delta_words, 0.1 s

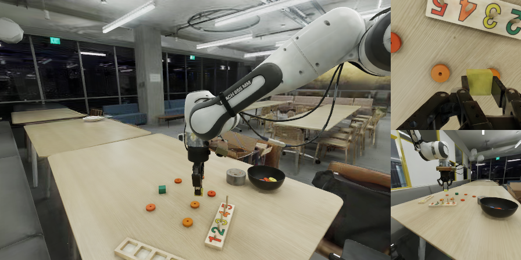R 9 372 613, 2 100 -4, -15 -4 -99, 30. Camera 482, 0 24 97, 100 1 0

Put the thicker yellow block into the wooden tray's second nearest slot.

R left 25 near 35 tipaway 1 cw 3 tipleft 1 close 30
